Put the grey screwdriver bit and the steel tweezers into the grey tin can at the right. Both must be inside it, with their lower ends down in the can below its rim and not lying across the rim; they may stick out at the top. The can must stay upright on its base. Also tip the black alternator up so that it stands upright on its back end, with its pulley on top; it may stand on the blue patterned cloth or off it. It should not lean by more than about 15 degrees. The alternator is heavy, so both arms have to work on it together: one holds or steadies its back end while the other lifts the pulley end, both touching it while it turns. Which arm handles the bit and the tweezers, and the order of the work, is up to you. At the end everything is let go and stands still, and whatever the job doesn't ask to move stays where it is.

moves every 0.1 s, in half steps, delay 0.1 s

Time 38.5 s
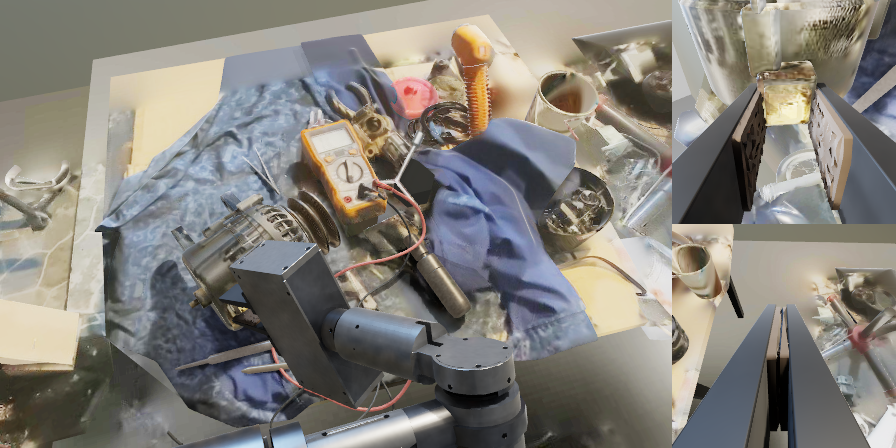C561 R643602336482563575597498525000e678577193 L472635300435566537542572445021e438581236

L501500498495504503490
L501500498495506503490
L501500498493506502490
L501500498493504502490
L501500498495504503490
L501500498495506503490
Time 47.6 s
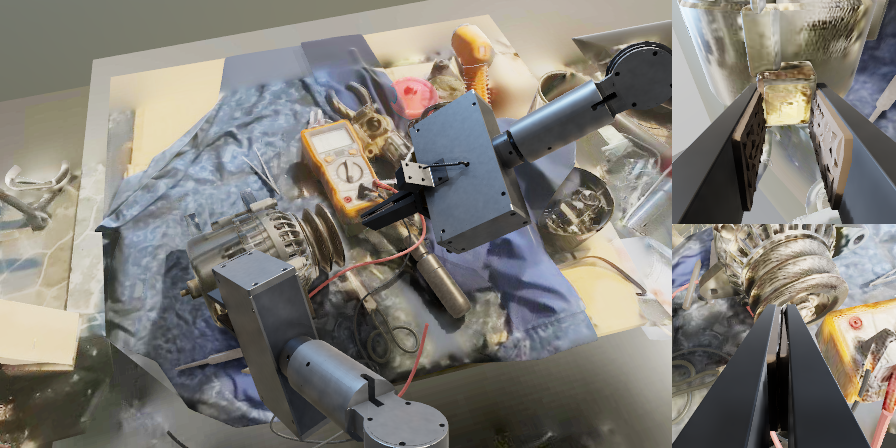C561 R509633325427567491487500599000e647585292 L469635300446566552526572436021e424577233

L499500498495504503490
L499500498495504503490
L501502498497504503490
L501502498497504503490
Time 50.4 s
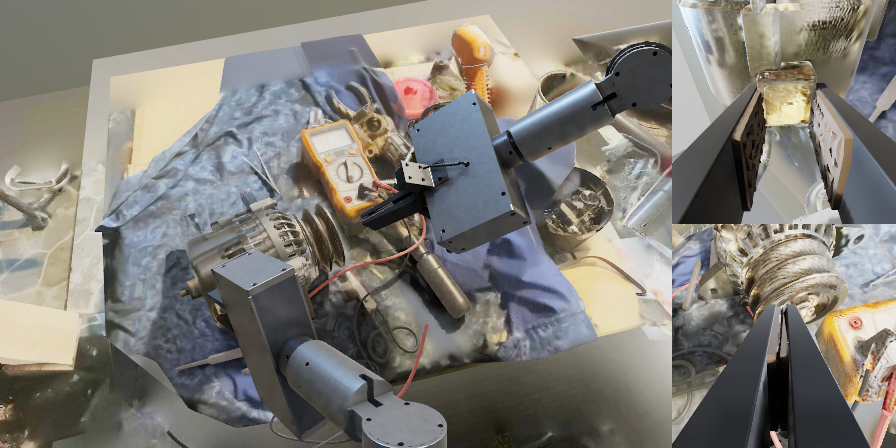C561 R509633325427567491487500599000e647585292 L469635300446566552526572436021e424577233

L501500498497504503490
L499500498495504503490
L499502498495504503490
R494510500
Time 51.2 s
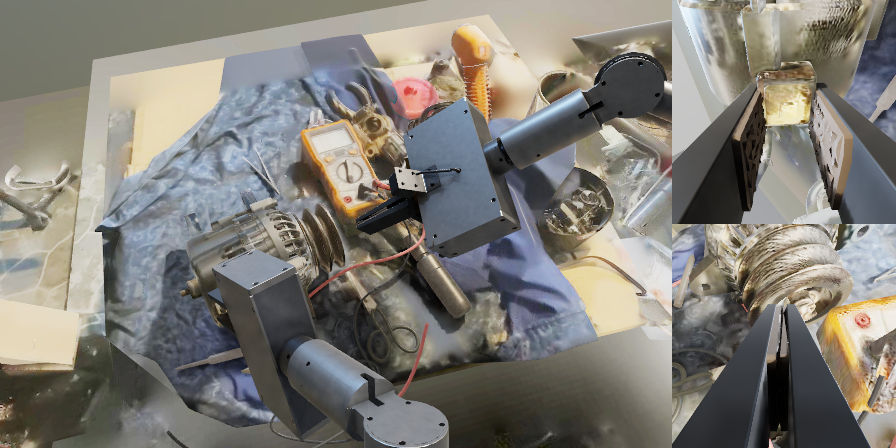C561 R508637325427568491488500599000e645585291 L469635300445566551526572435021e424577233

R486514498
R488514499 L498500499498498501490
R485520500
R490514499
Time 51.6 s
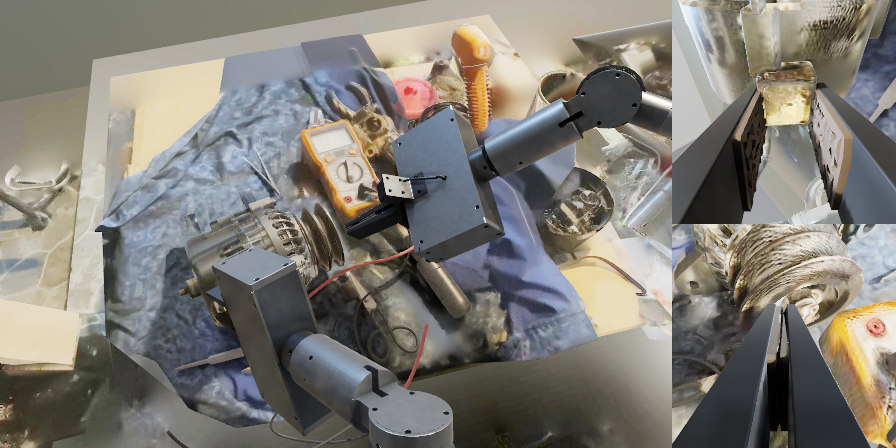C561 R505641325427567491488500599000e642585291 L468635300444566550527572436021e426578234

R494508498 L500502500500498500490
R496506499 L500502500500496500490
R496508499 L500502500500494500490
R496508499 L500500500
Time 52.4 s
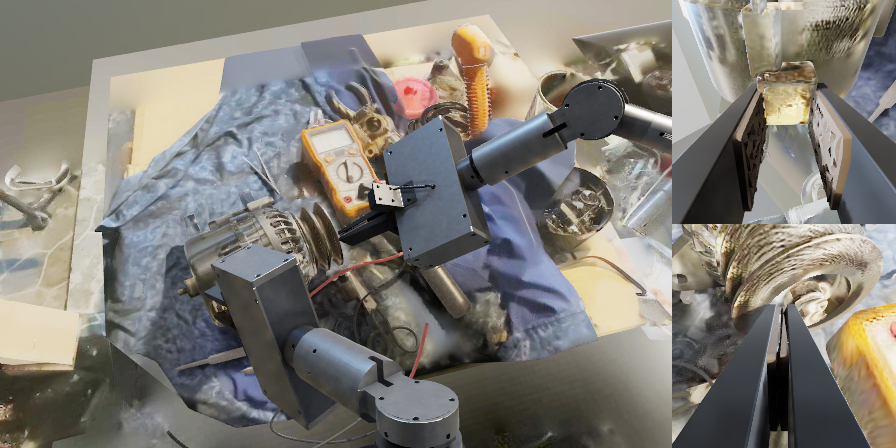C561 R503644325427567491488500599000e639585290 L468635301442566548529572437020e427578234

R498502499
R496500499
hold
R498500499
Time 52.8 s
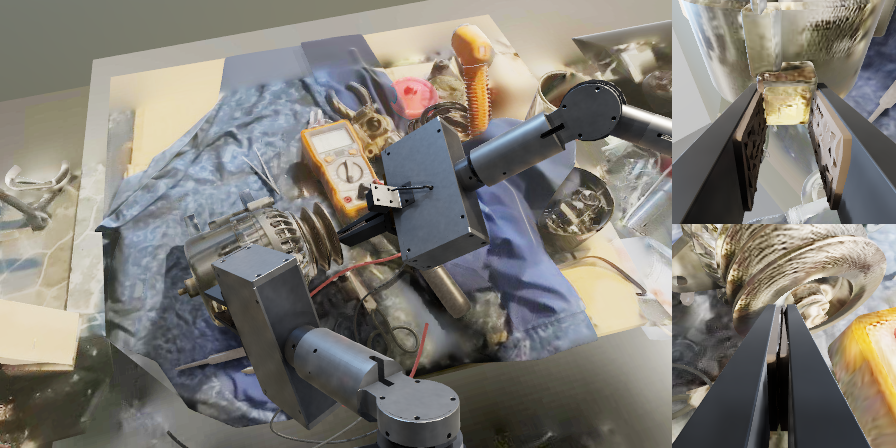C561 R502644324427567491488500599000e639585290 L468635301442566548529572437020e427578234

R498500499 L502500501
R496500499
R496498499
R496496499
R497496497 L500502500501498498490
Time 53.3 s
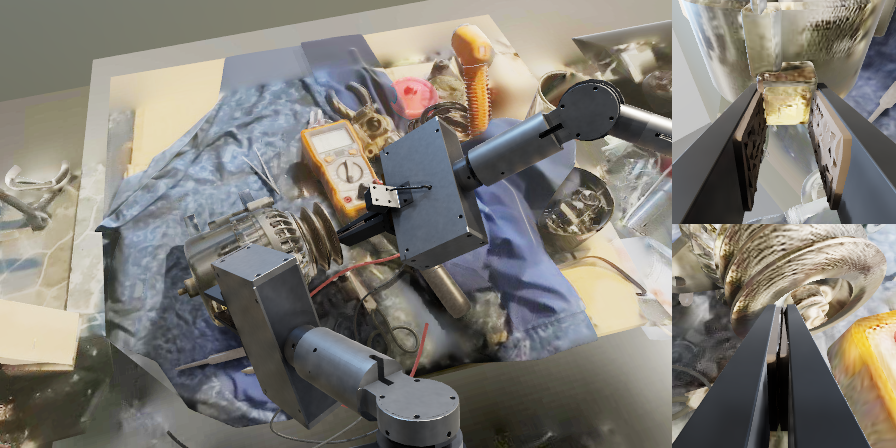C561 R502644325427568491487499599000e638585290 L468635301442566548529572437020e427578234

R495494497 L501502498501500496490
R493494496 L501500498
R495494497 L498500499501500496490
R493490496 L499500498502500494490
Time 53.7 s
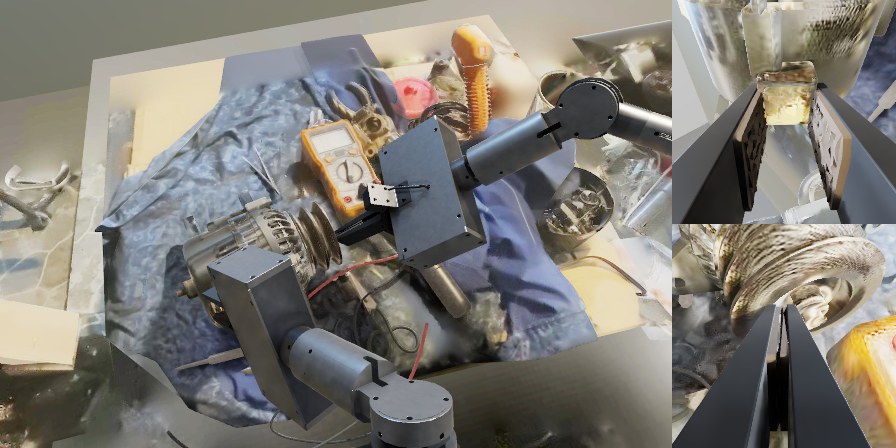C561 R501643325427568491488499599000e638585290 L467635300443567548531572437020e426578233

R491488495 L497500497502500494490
R491488495500498500500 L495500497502500492490
R491486495498494501500 L495500497505500491490
R489484495498492501500 L493500496506500491490
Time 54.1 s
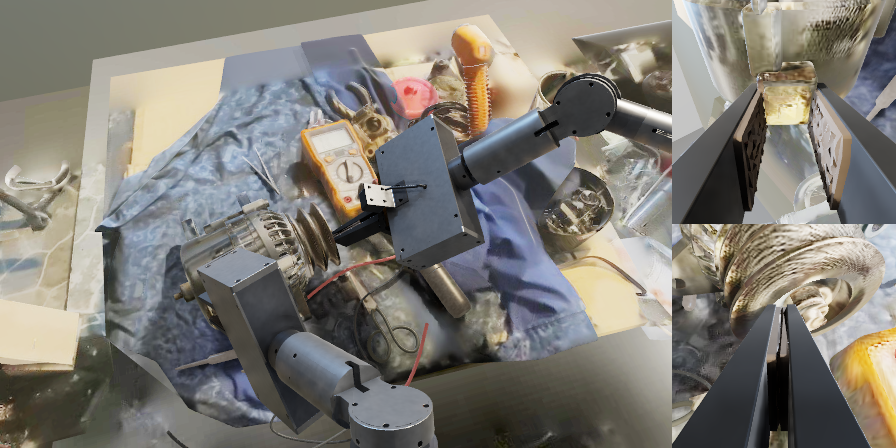C561 R501643324428569490486500599000e637584291 L466635300446569549533571437020e423578231

R489484495500494500500 L493500496506498491490
R488482497499494502500 L493500496505496491490
R490488497 L496500499504496493490
R491488495499498502500 L496500499504496493490
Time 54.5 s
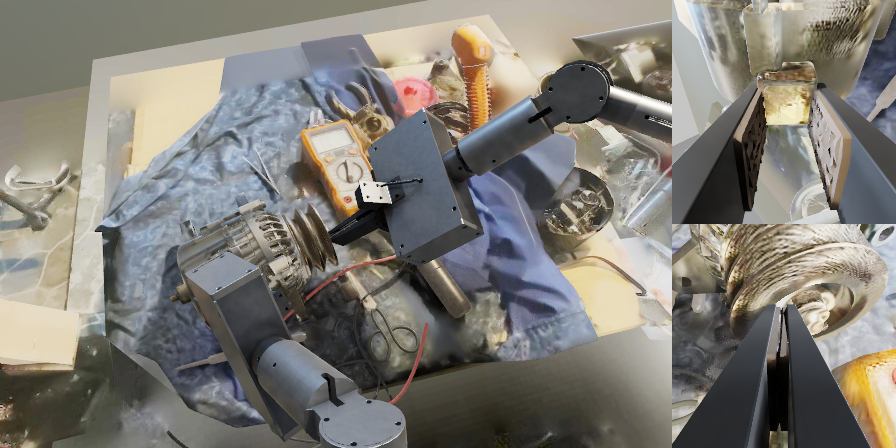C561 R500641323429569487481500598000e635583293 L465635299450570551535570438020e419577228

R491486495499496502500 L497500497506496491490
R491488495 L495500497506496493490
R489488495499496502500 L495500497504496493490
R489488495 L496500499504498493490
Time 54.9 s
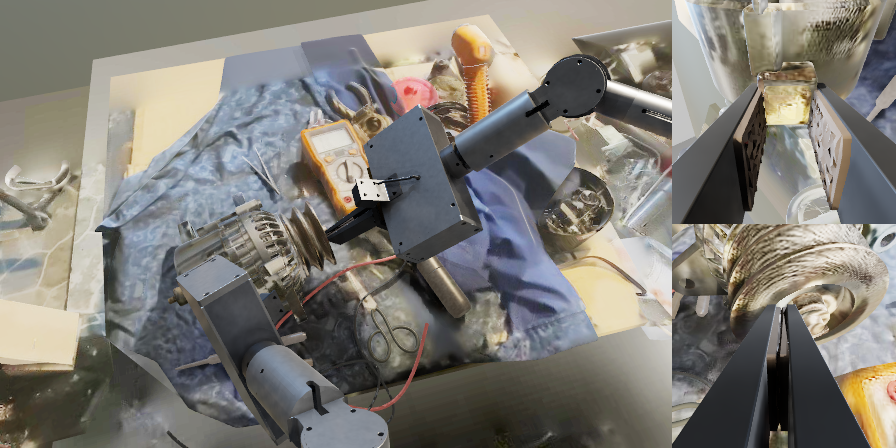C561 R499640323429569485479499598000e634582293 L464635299452571552538570439020e417577226

R492490498498498501500 L498500499503498495490
R494492498498496501500 L498500499503496495490
R493490496 L498500499503498495490
R491490494 L498500499503498495490
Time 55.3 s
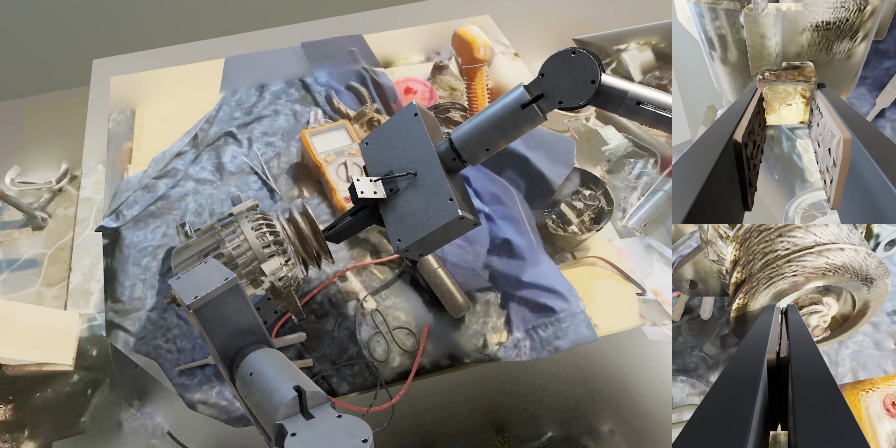C561 R498639323430569483476500597000e632581294 L464635298454571553539570440020e415576225

R493490496499498502500 L498500499503498495490
R493492496 L498500499503498495490
R493492494499498502500 L498502499503498495490
R493490496 L499500498503498495490
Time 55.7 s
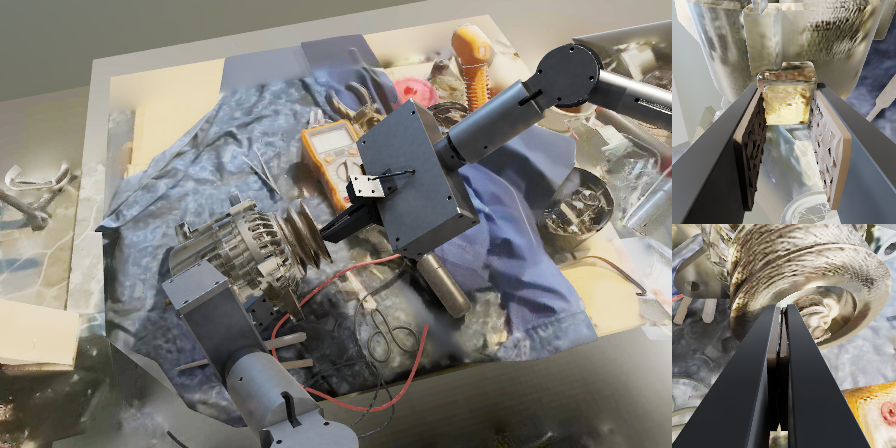C561 R497638322430569482475500597000e631580294 L463635298456572554541570441020e413575223

R493490496499496502500e488502491 L499500498503498495490
R493492494e488502491 L498502499
R491492494 L498500499503498495490
R493492496498498501500 L498500499503498495490
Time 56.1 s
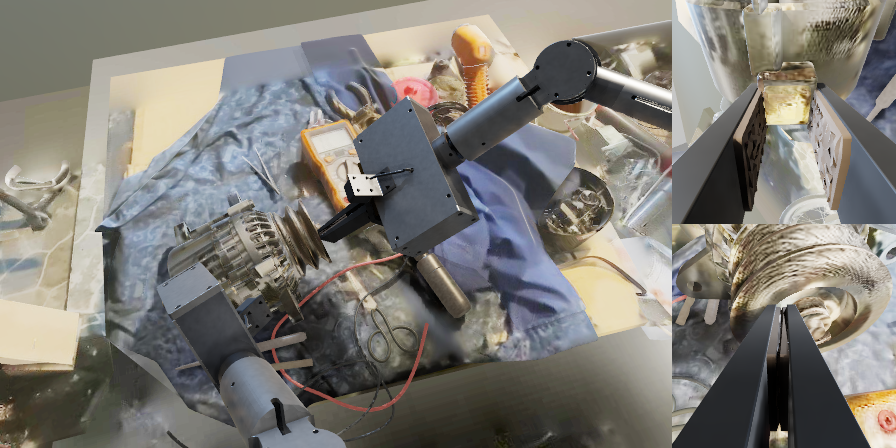C561 R497637322430568481473499596000e630580293 L462635298457572555542570442020e411575222

R493490494497496503500
R493492496 L500500500501498496490
R495494497
R495494497
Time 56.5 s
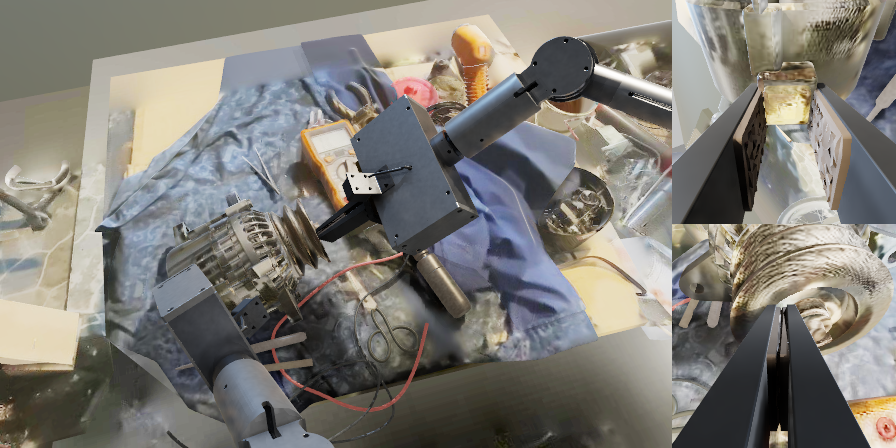C561 R496636322429568479471500596000e629580294 L462635298458572555543569442020e409574220

R495494497
R495494497
R497496497
R495494497
R495494497
R497494497
R495494497
R495494495
R497494497
R495494497
R495494497
R497494497
R489488489499494502500 L490502497505502491490
R482480483499488504500 L485504494508504486490
R485482486499490504500 L487504494505502491490
R485484486498490501500 L485504494503506490490
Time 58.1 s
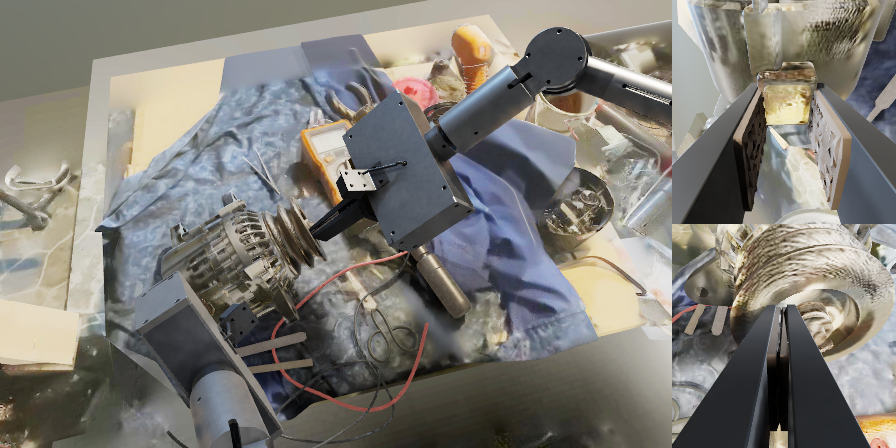C561 R494634321429567476467500595000e627578295 L460636297464573559547568444020e404572216

R482482481499488504500 L481504493504510486490
R481480478499488504500 L481504493505508489490
R483484479497488503500 L481506493503510488490
R482484476499490504500 L479506494504512486490
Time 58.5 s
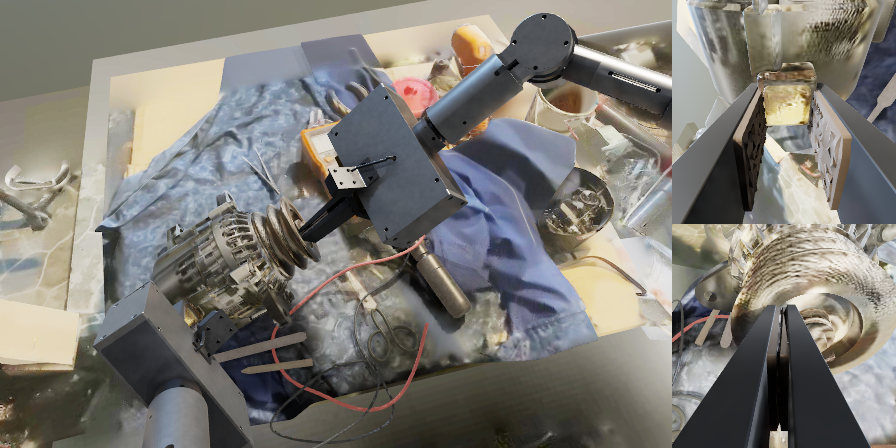C561 R491631318430565470460500592000e623576296 L457636296475573563552565445020e396566209

R482482476499490504500 L477506494505514489490
R500500500500500500500 L500500500500500500490
R500500500 L500500500500500500490
R505502505 L496500501
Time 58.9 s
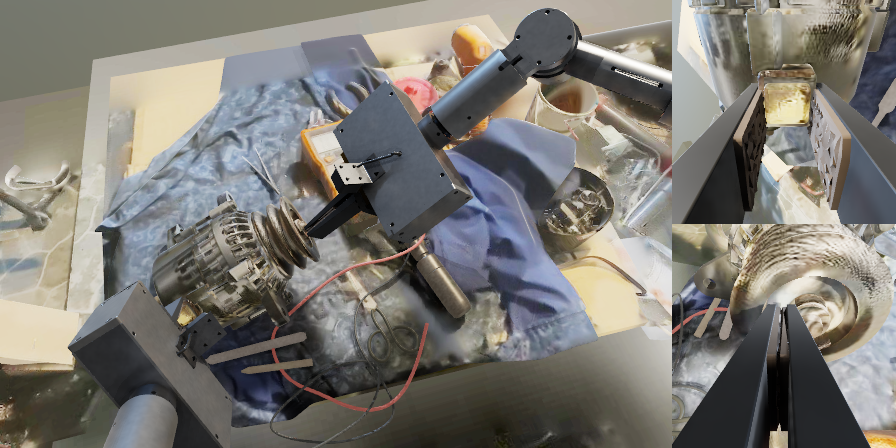C561 R493631320431566470460500592000e624576296 L458636297484573567550564442020e391561205

L491504495
L495502497
L497502497
R499500496 L497502497
R501502490501502498500 L495502497
R499502489 L495504497
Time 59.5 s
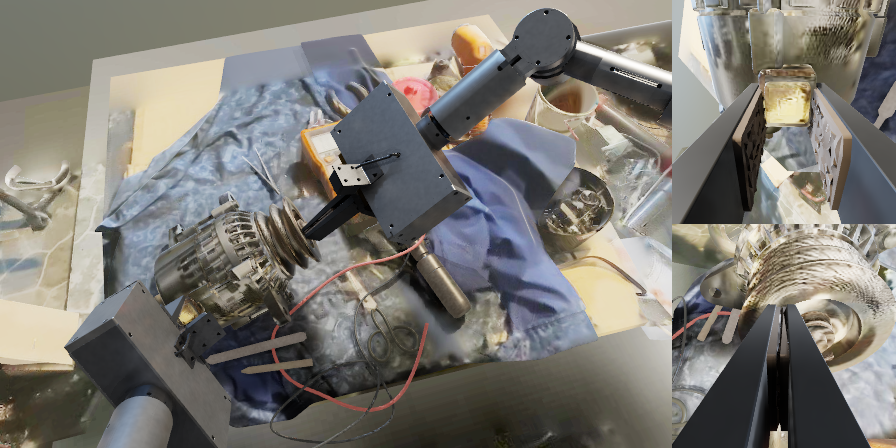C561 R493631319431565470460500592000e624576296 L458636297486572568550564442020e390560204

R501502490 L495504497
R500500494 L497502497
R499502498 L497502497
R496502499 L497502497
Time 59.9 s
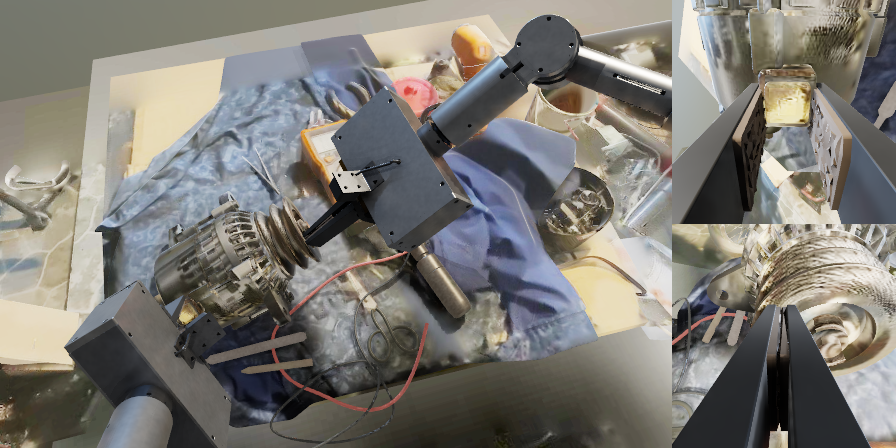C561 R493631317431566470461500592000e624577295 L458636297486572568550564442020e390560204

L497502497
R496500499e489502489 L495504497
R494500498e487502488 L497504497
R494498498 L497502497
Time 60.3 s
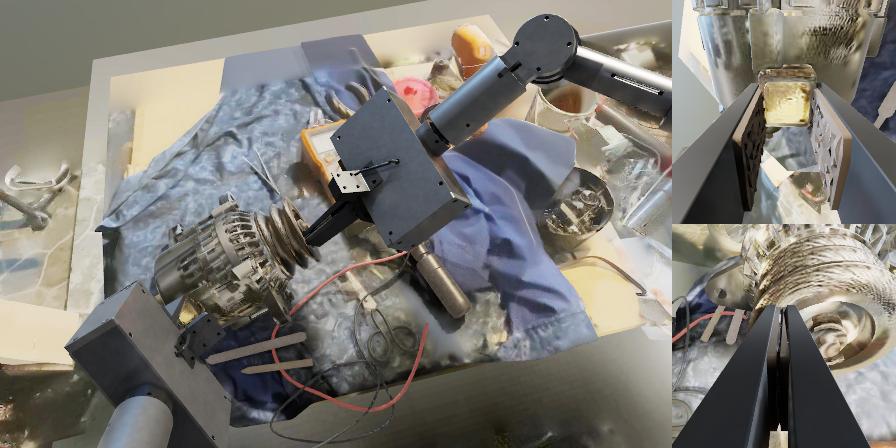C561 R492631318431566470460500592000e623577295 L458636297486572568551564442020e390560204

R492496498498500501500 L495504497501496496490
R491496495 L493504496
R489494495 L493504496501496496490
R487494494499500502500 L493506496502498494490
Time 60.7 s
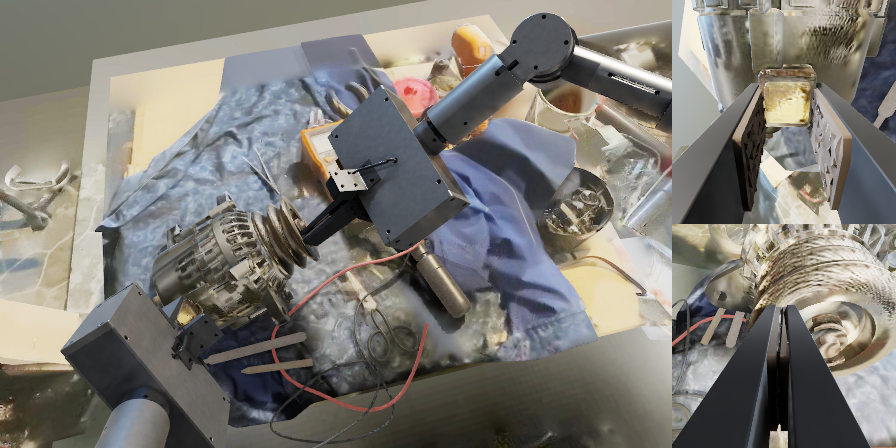C561 R492631318431565470460500592000e622577294 L457636297487572568552564443020e389559202

R485492494 L491506495502498494490
R484490490499496502500 L488506492502500494490
R483490487 L485506494502502492490
R500500500500500500500 L500500500500500500490
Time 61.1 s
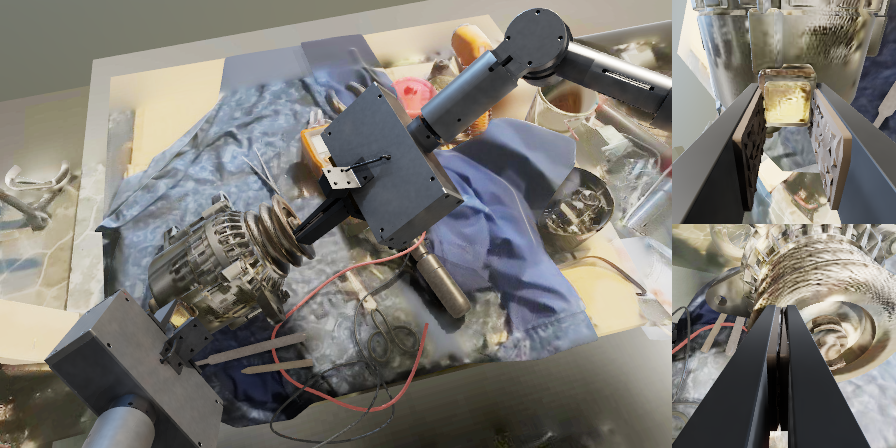C561 R490629317430565469459501591000e621576294 L456636296491571570555562444020e388557200

R500500500500500500500 L500500500500500500490
R481504485 L496502501
R493504494 L495504497
R479500486 L497502497
